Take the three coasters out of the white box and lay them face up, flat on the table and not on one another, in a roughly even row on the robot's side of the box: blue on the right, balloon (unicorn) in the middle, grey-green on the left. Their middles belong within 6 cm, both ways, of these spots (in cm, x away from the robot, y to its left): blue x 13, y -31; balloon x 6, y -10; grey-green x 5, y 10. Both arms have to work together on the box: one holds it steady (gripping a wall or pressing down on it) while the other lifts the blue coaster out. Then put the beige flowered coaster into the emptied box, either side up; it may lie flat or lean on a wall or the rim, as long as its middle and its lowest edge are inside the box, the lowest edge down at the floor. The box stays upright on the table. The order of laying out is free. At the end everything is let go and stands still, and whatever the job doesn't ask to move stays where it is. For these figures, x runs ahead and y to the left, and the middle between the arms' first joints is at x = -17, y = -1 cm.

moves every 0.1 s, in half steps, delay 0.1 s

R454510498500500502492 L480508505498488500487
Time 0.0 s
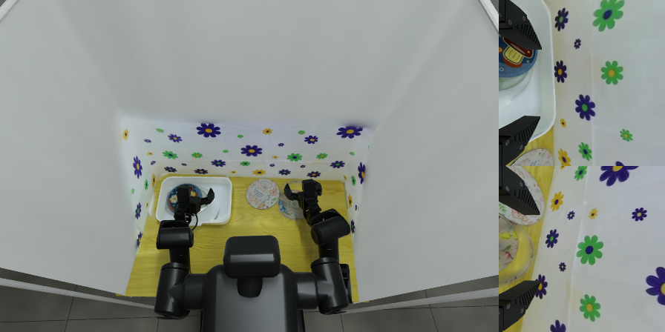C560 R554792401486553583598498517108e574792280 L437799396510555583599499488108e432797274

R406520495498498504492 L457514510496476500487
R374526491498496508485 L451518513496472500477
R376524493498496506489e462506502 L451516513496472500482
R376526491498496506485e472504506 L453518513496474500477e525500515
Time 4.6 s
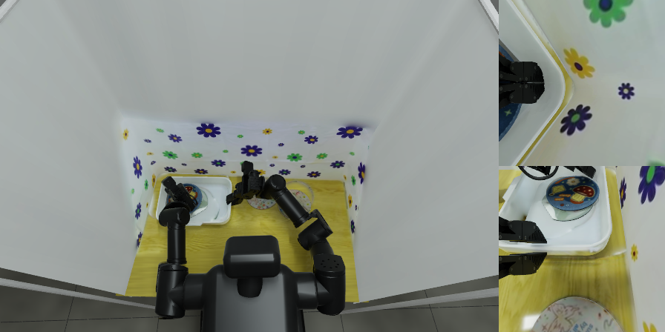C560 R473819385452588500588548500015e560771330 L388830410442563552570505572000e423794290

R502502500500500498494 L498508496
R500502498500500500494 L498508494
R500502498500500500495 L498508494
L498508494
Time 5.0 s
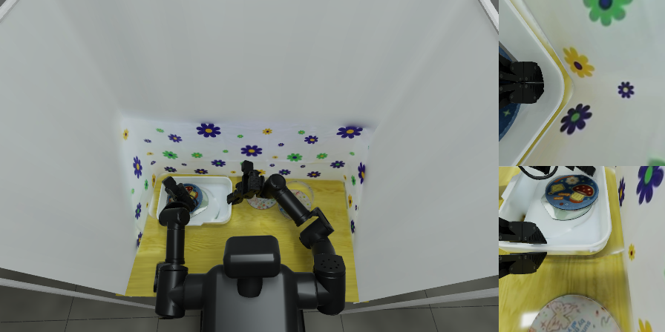C560 R473819385452588501588548500014e562770331 L388830410442563552570505572000e422793289

L498508494
L498508494
L498508494
L498508494
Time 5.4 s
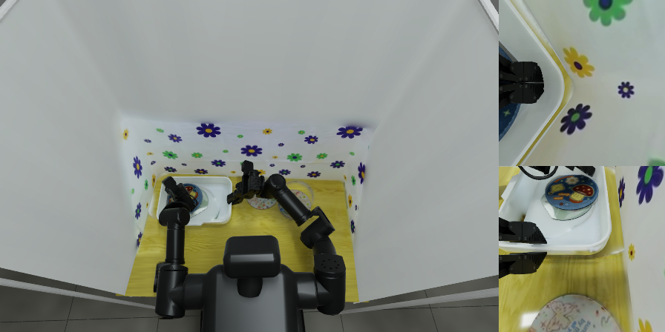C560 R473819385452588501588548500014e562770331 L388830410442563552570505572000e422793289

L498508496
L498508496
L498508494
L498508494
L500502492
L505498490498498500500
L513500485494498496500
L521500481492498492500e488498499
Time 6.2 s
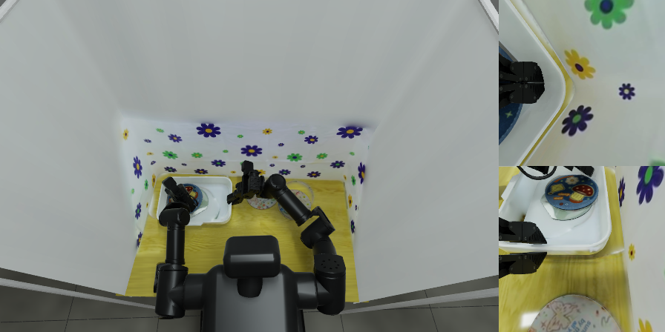C560 R473819385452588501588548500014e562770331 L388830408442564550569506572000e422793289

L529500478491498487500e486496499
L533502476489500487500
L535500476491502487500
L535500476493502490500
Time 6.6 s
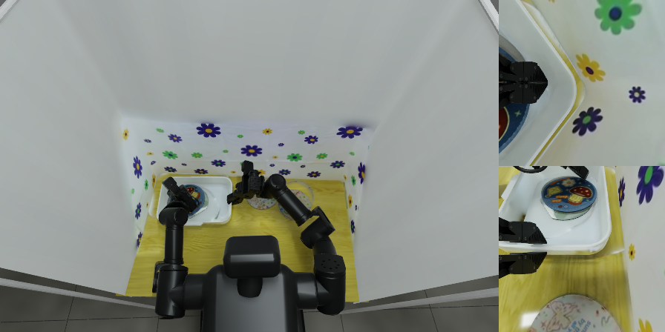C560 R473819385452588501588548500014e562770331 L393830403446572544568506573000e421793289

L533502476494502494500
L533502478
L525502487
L514500497e486498497
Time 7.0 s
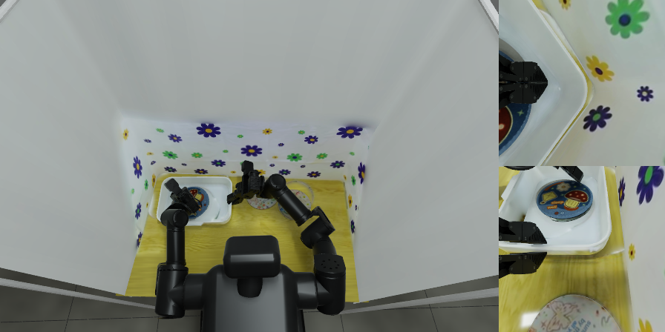C560 R473819385452588501588548500014e562770331 L398829399449575542568506573000e423794287

L512480497500502496514e482496501
L510460493500504498512
L507462484511518491524
L501476474521532483518
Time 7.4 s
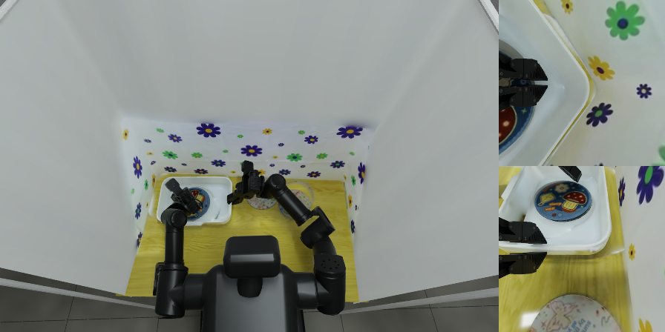C560 R473819385452588501588548500014e562770331 L402825397456577547574500568013e418793282

L490490457521536485526
L493492454521538483519
L494492454521538483527
L491494453521536483519
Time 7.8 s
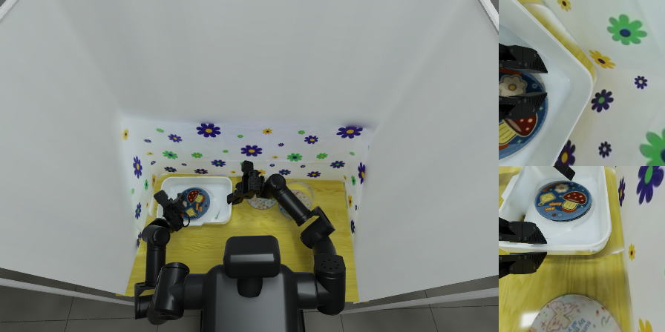C560 R473819385452588501588548500014e562770331 L402823390484571568588480542042e406789265

L490498469511520491513
L487500485500504500505
L502494502
L502494504
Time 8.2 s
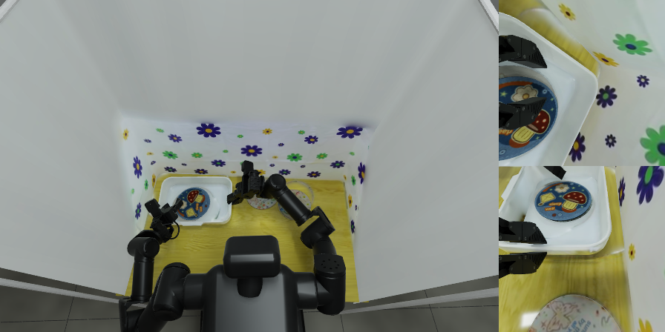C560 R473819385452588501588548500014e562770331 L400824385493569572591475534054e401784255

L502492504
L502494504
L502494504
L502496502
hold
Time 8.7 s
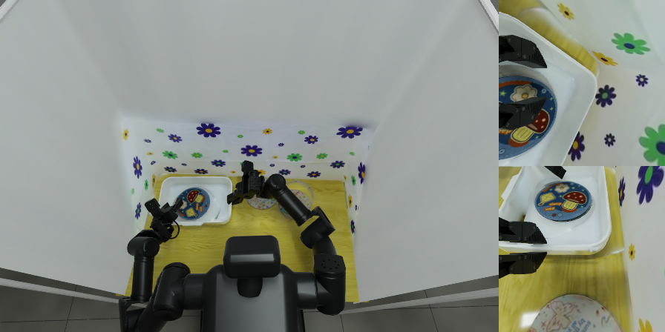C560 R473819385452588501588548500014e562770331 L401823386493569572591475533054e401784255

hold
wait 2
L493510510504488496500
L487520519509476490500
L495532514504484492500
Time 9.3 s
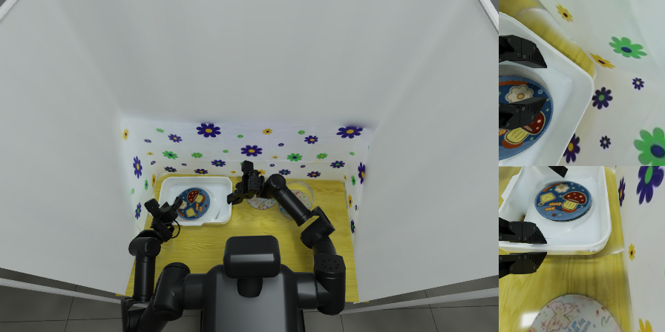C560 R473819385452588501588548500014e562770331 L399824388489567574587471540054e403786255

L498534506500494496500
L498522502
L500512500
L522504497498514500500
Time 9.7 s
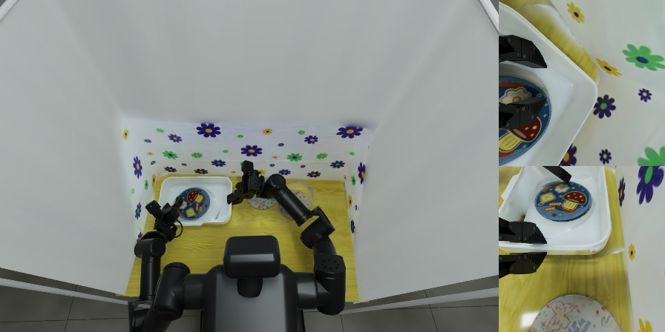C560 R473819385452588501588548500014e562770331 L399828388488567574585469542054e406788256

L544504494498530500500
L551506491496538500500
L553506491494538500500
L551508489494538500500
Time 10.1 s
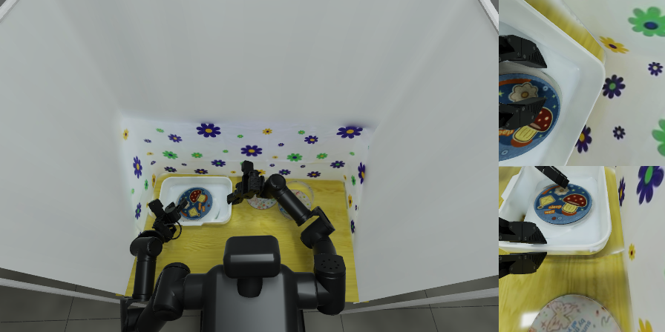C560 R473819385452588501588548500014e562770331 L407828388503568574592470524054e400784256

L553506491496538500500
L549506491496538500500
L551506489494538500500
L526506493496522500500e485490519
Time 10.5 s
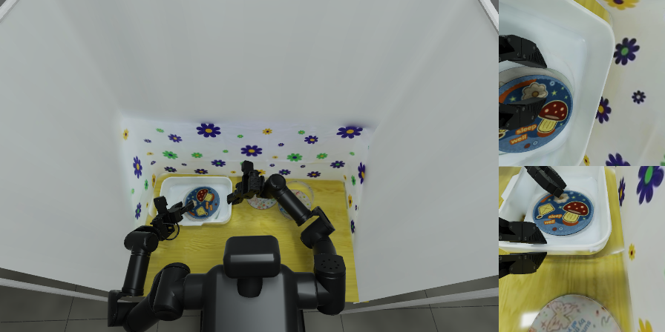C560 R473819385452588501588548500014e562770331 L418828386524569568595469498054e391778260

L508504496e502504504
L500498498
L496494498
L502484502500498506500
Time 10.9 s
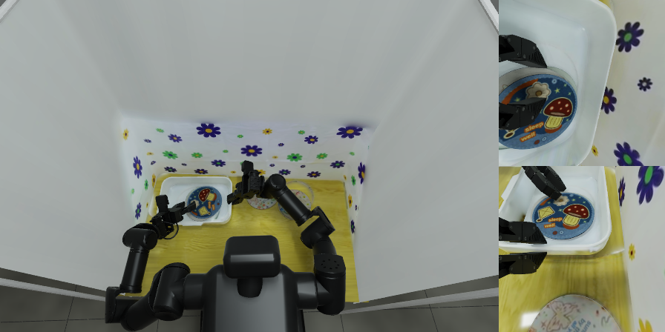C560 R473819385452588501588548500014e562770331 L420828386529570565595469492054e389777263

L508472508501498510500
L523476517503502518500
L529490524502502528500
L527496515501502516500
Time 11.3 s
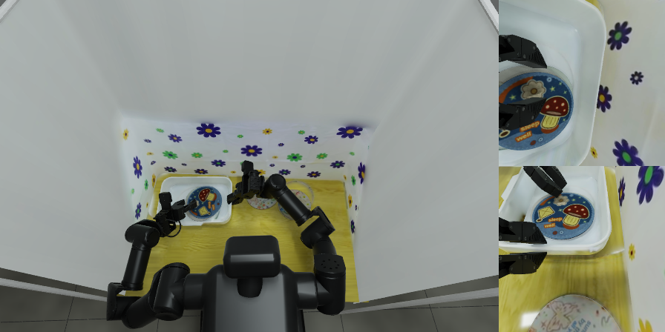C560 R473819385452588501588548500014e562770331 L421825388519573566598480493054e390778265

L516496507
hold
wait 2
L492506504
L484508507
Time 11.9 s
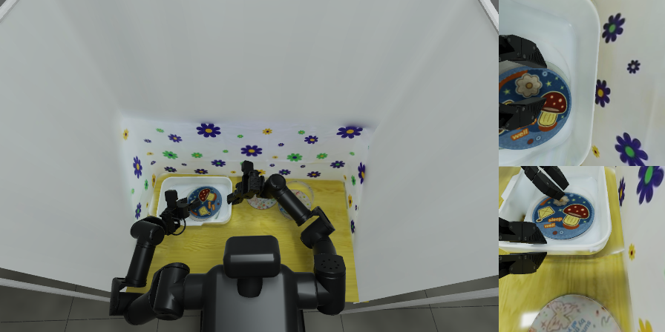C560 R473819385452588501588548500014e562770331 L423825389517573566598484492054e390779268

L486514507
L494518504
L500516500
L500510498
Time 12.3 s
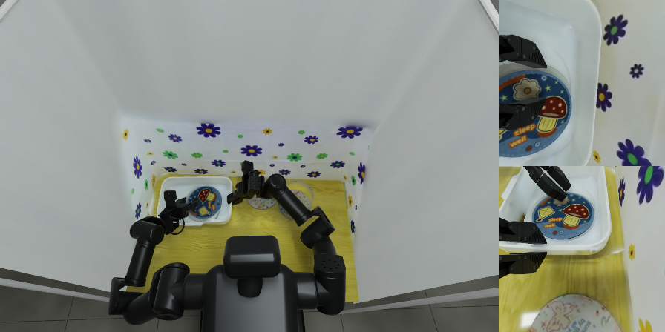C560 R473819385452588501588548500014e562770331 L422827391517573566598484492054e390779268

L518506499
L536506498
L552506495
L556504493
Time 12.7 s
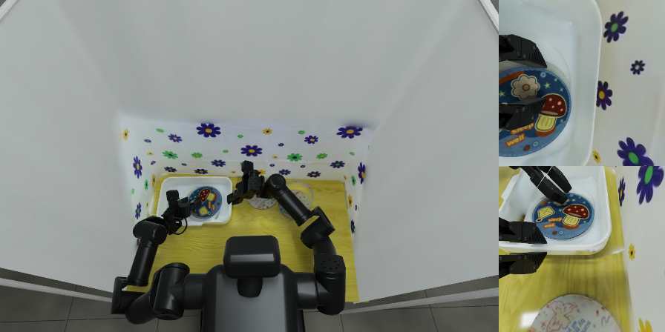C560 R473819385452588501588548500014e562770331 L425827391515573567599486493055e392780269

L556504493
L556504495
L550504495
L544504494e528518504
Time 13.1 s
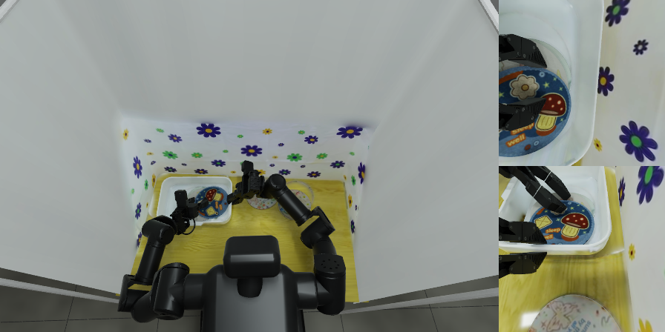C560 R473819385452588501588548500014e562770331 L435827391515573567599485493055e397784270

L526504495e520514499
L516504495
L514504495
L514504495
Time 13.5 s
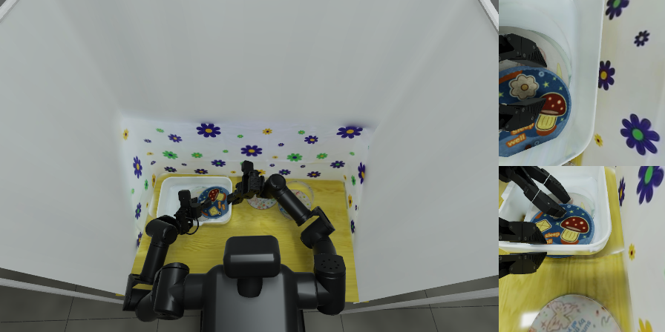C560 R473819385453588501588547500014e562770331 L436828391515573567599486494056e399786271

L514504495
L514504493
L514504493
L514504495
L514504495
L514504493
L514504493
L514504495
L514504495
L512498495498502496500
L508492492498502494500
L510478495499502478500
L512466497500502464500
L514460497500500458500
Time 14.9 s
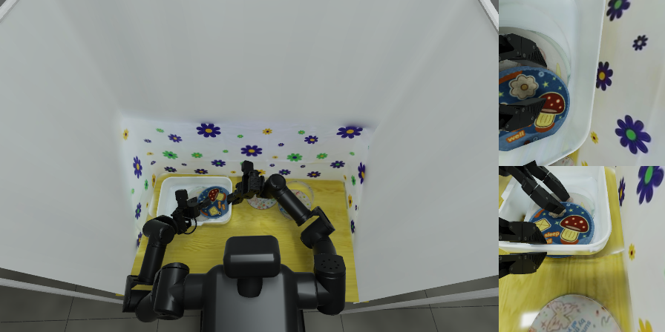C560 R473819385453588501588547500014e562770331 L436824391523571567596474494056e399786270

L516456495500500458500
L520454495498502458500
L522456493498504458500
L524456493498504456500
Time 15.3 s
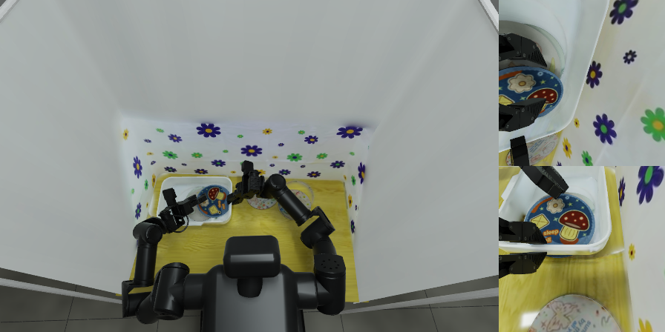C560 R473819385453588501588547500014e562770331 L436816392538563568587452495057e399785269

L527458491498502456500
L529460490498502456500e522514501
L531464490498504456500
L533466490498504456500
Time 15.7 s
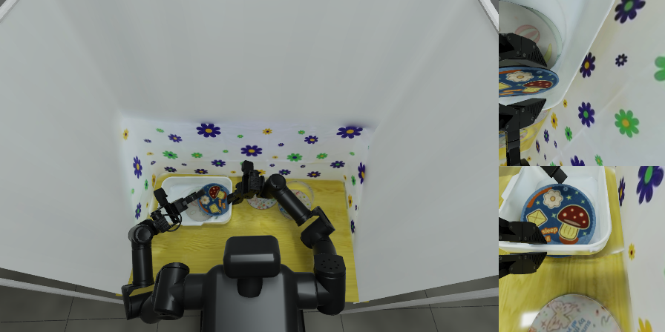C560 R473819385453588501588547500014e562770331 L437805392555546569567426496057e401787269

L533472488496504456500
L535478486496506458500
L535484486494506460500
L535490486494504460500
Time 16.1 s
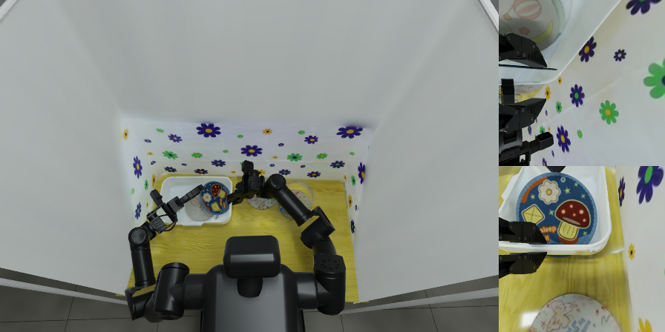C560 R473819385453588501588547500014e562770331 L439797393566529570544410496057e404789270

L533498486494504462500
L520496493494500462500
L520500493494500462500
L520506495494500462500
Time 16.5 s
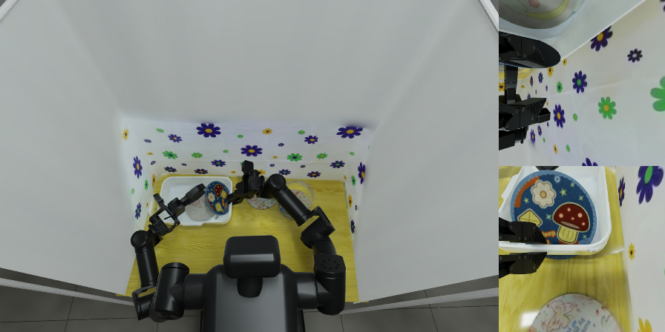C560 R473819385453588501588547500014e562770331 L444793392572509569516401497055e409791270

L520510495494500462500
L518518495495500484500
L508518500498500504500
L504526498501500522490
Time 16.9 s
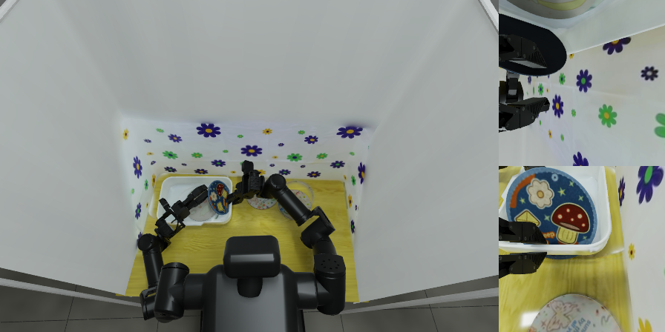C560 R473819385453588501588547500014e562770331 L448795391573499569499400500055e413793269

L502534496502500534490e479490485
L494534496504500538477e473488483
L494540494504500538481
L492540494504500538469
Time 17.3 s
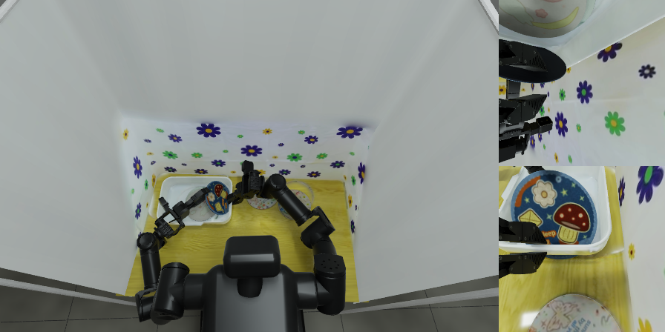C560 R473819385453588501588547500014e562770331 L447802391571515569522402498039e410791267

L488538495502502538477
L486528497502502540473
L488524499504500540482
L498510496504502528489
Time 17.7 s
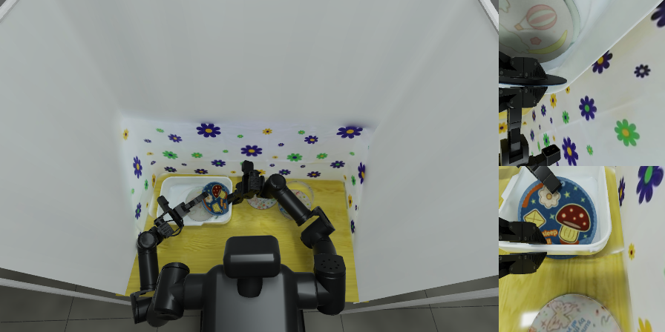C560 R473819385453588501588547500014e562770331 L443810391563534570550414497009e407790265

L506498496503502518493
L494478494501502510495
L478464493
L463458486500494496500
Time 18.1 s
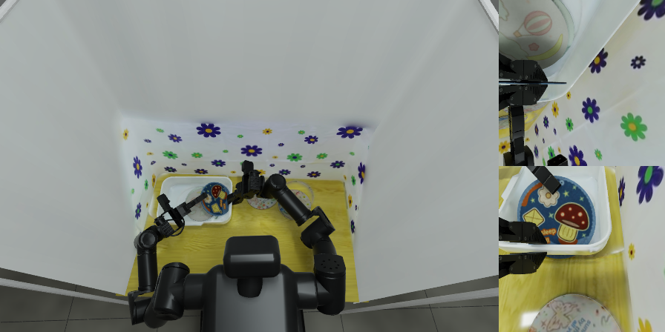C560 R473819385453588501588547500014e562770331 L441808389559541569560420496005e406789263

L459462480498488492496
L462470466497480488496
L462474458497472484496
L463478452497470480496
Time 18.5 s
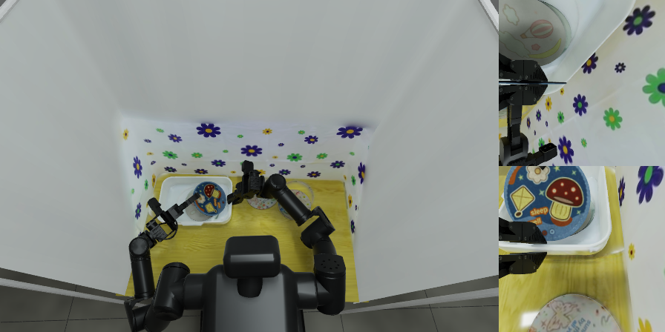C560 R473819385453588501588547500014e562770331 L434801385554537575554416503005e407788257

L461476452495468478496
L474486471497480488496
L493496488e501492480
Le490494493
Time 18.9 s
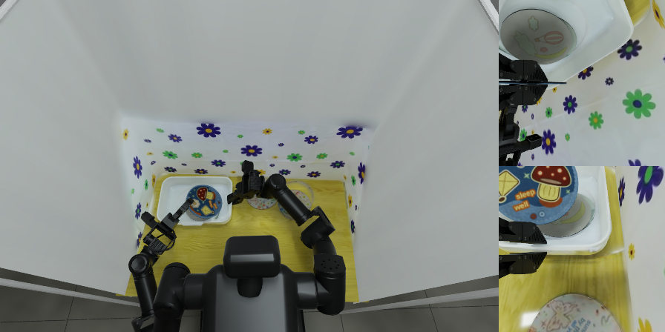C560 R473819385453588501588547500014e562770331 L429798378545533583542410513005e416789246

hold
hold
hold
L515488451495504490496
L529476401487508479496
